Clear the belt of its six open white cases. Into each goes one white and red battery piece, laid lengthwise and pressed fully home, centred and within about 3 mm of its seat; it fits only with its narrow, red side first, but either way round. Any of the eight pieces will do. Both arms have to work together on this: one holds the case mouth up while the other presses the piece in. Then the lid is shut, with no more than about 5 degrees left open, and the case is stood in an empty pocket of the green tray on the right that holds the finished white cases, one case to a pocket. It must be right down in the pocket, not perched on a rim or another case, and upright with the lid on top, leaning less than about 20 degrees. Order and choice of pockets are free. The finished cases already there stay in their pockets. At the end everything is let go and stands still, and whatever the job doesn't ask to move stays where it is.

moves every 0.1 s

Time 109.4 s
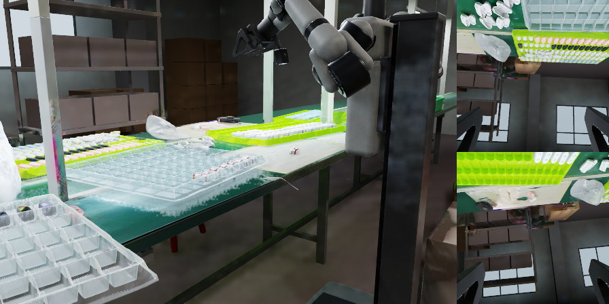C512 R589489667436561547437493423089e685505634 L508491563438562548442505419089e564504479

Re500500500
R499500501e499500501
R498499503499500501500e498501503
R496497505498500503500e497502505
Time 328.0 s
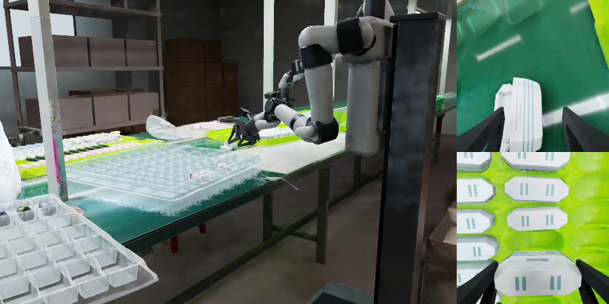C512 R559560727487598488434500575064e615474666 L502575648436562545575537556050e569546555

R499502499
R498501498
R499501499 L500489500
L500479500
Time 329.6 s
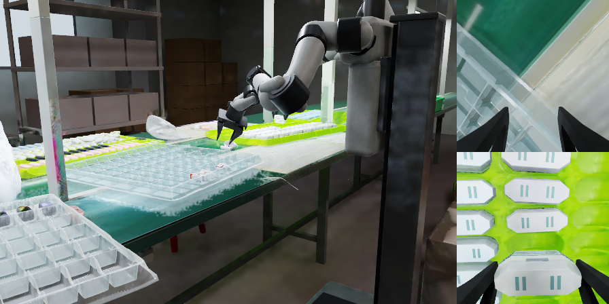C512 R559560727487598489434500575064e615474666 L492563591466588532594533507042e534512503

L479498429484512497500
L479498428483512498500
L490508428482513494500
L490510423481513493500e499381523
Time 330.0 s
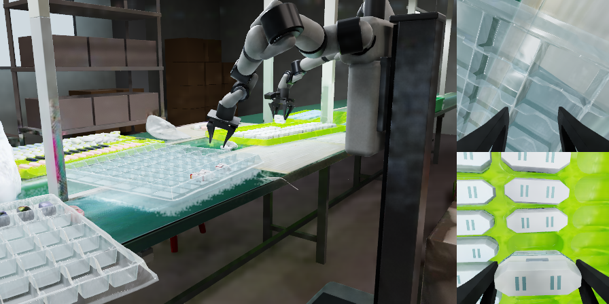C512 R559560727487598489434500575064e615474666 L488562573475594525595529488042e528475494

L478500414480512496500e508403527
L472490420482512498500
L478491438486513497500
L486499432485512495500
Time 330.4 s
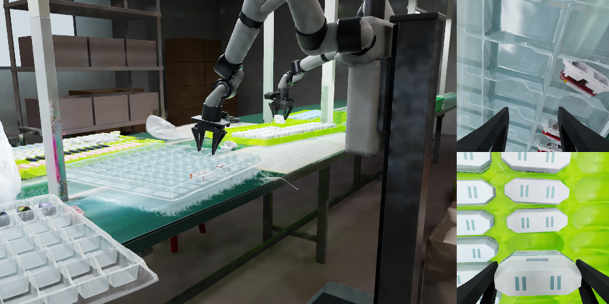C512 R558560727487598489434500575064e615474666 L480562543484598506592517465042e531447503

L486500433485511495500
L487502435485510495500
L491506449489508495500e498503501
L495510460491506496500e497509497
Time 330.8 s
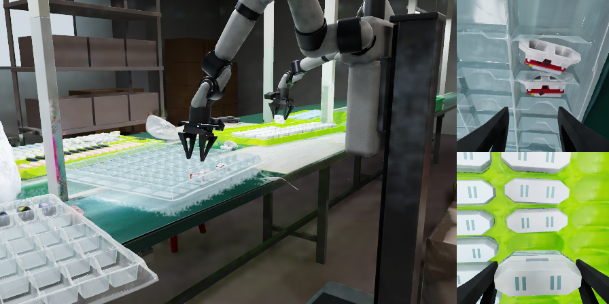C512 R558560727487598489434500575064e615474666 L474562517489599488586504449042e531444507

L499515479496504497500
L503519492499502498500
L504514498
L500506500
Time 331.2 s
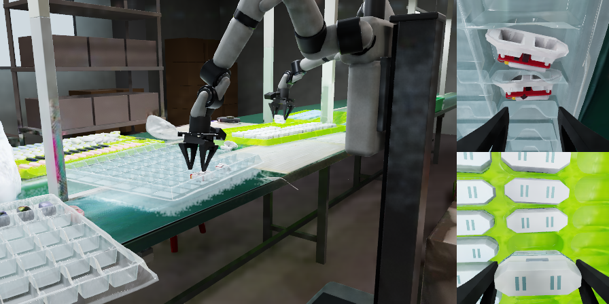C512 R558560727487598489434500575064e615474666 L475568513492599486585500447042e530447505

L496500501
L497500500
hold
hold
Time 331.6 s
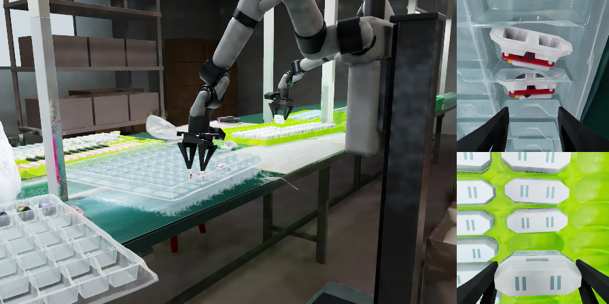C512 R558560727487598489434500575064e615474666 L475568513491599486585500447042e530447505

R500505499500500500506 L497504500500500500506
R499510499 L496507499500500500506
R499514499 L499509498500500500505
R500515500 L502509498
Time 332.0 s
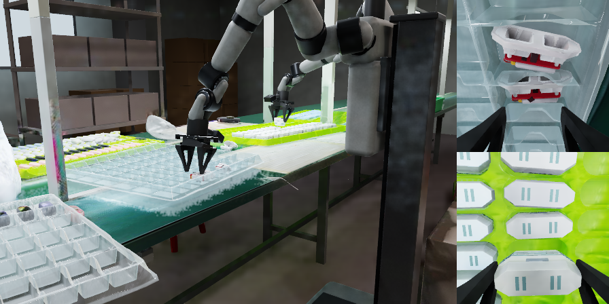C512 R558564726488598488433501574065e614477665 L474570513491599486585500447047e529450505

R500514501 L500506498499499500507
R500513501 L497503498499500500506
R500512500 L498503498
R500511500 L500505498
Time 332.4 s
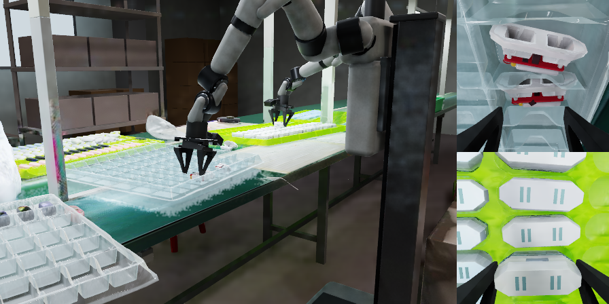C512 R558569726488598488433501574065e612480665 L473572512490598486585500447052e528451504

R500511501 L502507499
R500511501 L502506499
R500508500 L501504499
R499504500
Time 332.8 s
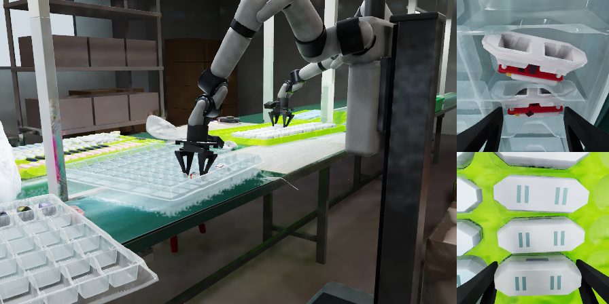C512 R558571727487598488433501574065e610482665 L473574512491599486585500447052e528453504

R499503500501500500514
R500503500501500500508
R501503499
R503504498
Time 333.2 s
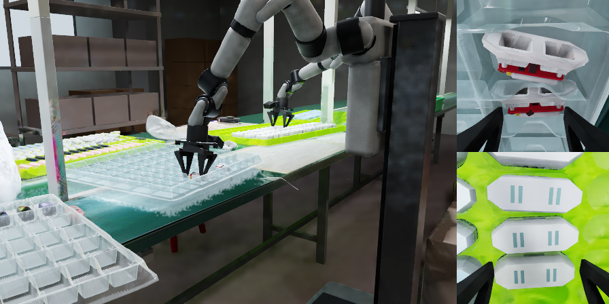C512 R558571727487599490433499574073e610482665 L473574512491599486585500447052e528453504

R503503499
R503503499
R503497499
R503490499
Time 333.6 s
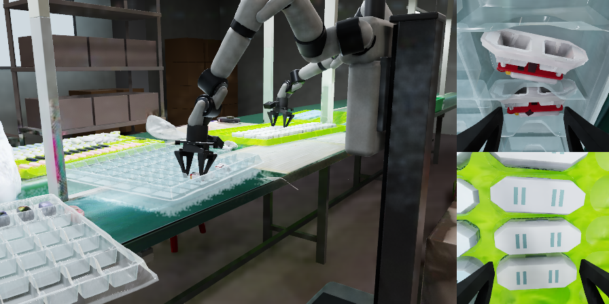C512 R558571726487599489433500574072e611481665 L473574512491599485585500447052e528453504

R501485499
R502480503
R501483506
R501489506
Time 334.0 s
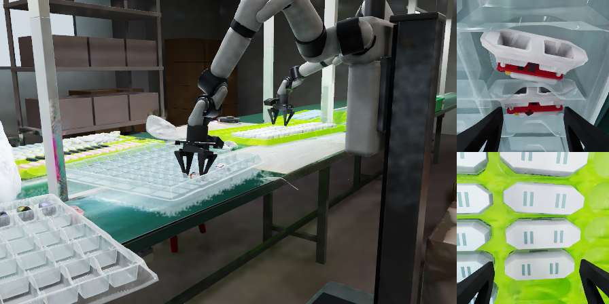C512 R558567726488599488432500574072e613478665 L473574512491599485585500447052e528453504

R501496504500501501495
R501497503500501501495
R500497503501501501492
R501498502501500500492
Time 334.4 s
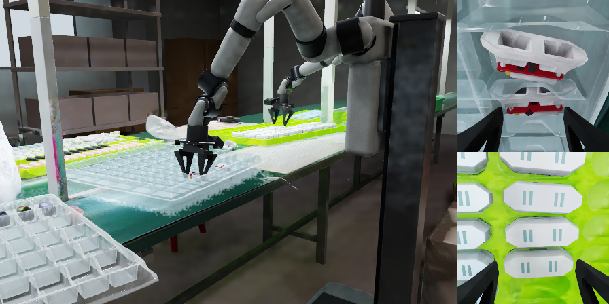C512 R558567726488599488433501574063e613478665 L473574512491599485585500447052e528453504

R501497503500501501492
R500498502500501501492
R500504501500500500492
R500509501500500500492
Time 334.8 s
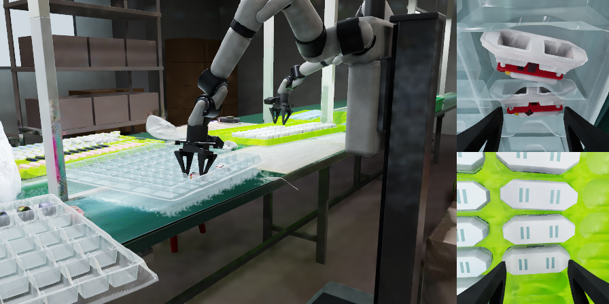C512 R558566727487598489434499575051e613478665 L473574512491599485585500447052e528453504

R501513500500500500492
R499517495499499499493
R498511496
R497508495
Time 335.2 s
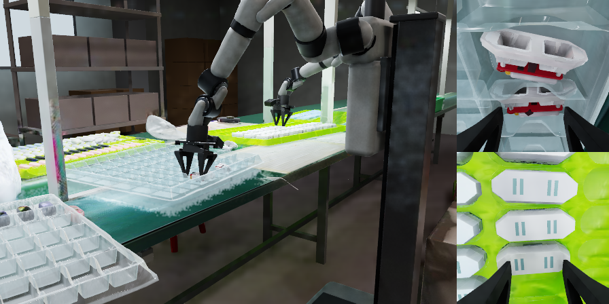C512 R559568728487598489434499575043e612480665 L473574512491599485585500447052e528453504

R497495495
R498482495
R488478484501500500538
R480478476502501499538
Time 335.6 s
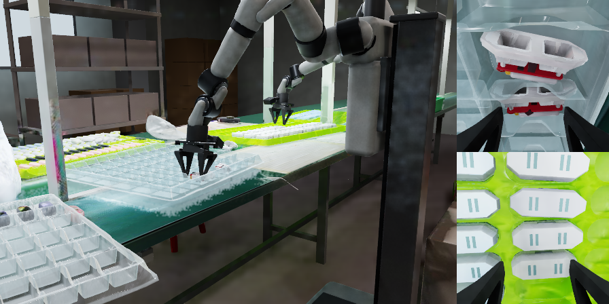C512 R557565722489599488434502575064e614476665 L473574512491599485585500447052e528453504

R467485463503501499525
R461492454503501499506
R459496448502500499500
R458496448502500498500
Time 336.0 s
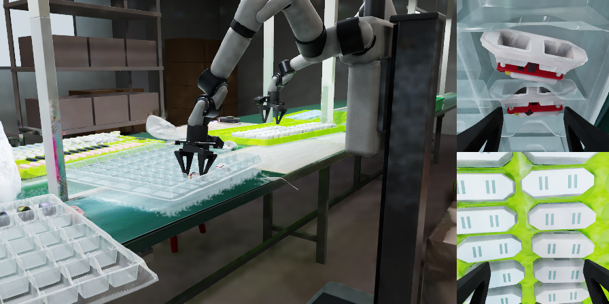C512 R544562705492599492436501577079e614470664 L473574512491599485585500447052e528453504

R456496447502500498500
R455497445502500499500
R456498444502500499500
R458499445502500498500
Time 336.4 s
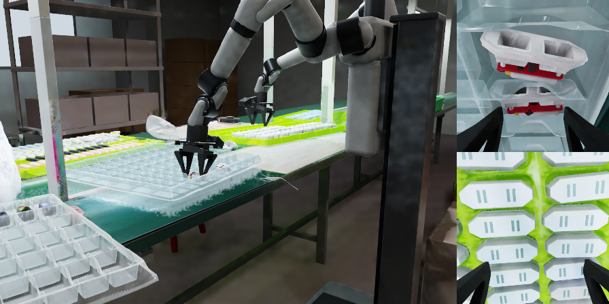C512 R531562687494600495438500578079e606470661 L473574512491599485585500447052e528453504

R457498444502500498500
R456498442502499498500
R456498442502499498500
R456498444502500499500
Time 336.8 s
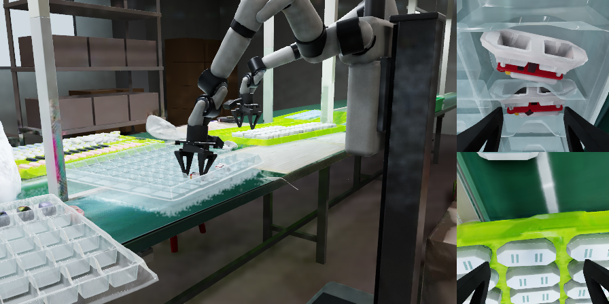C512 R514561664498600498439500579079e590473651 L473574512491599485585500447052e528453504

R462503450501500499500
R467507455501500499500
R480517469
R487523479
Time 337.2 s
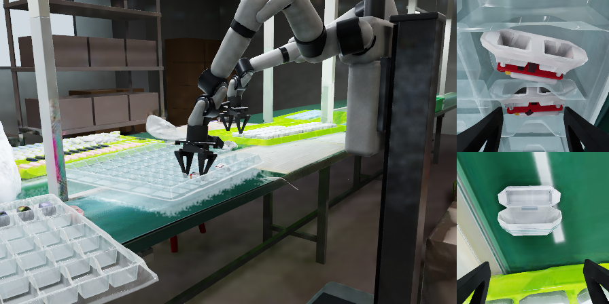C512 R503563650499600500439499580079e579476641 L473574512491599485585500447052e528453504

R495517490
R498507497
R498500499
R498499501
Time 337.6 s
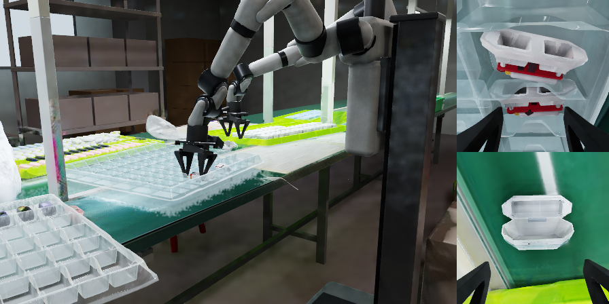C512 R503568648500600499440501580079e578479639 L473574512491599485585500447052e528453504

R497499500
R497499500
R498499499
R499499498
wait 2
R497508497 L502500503
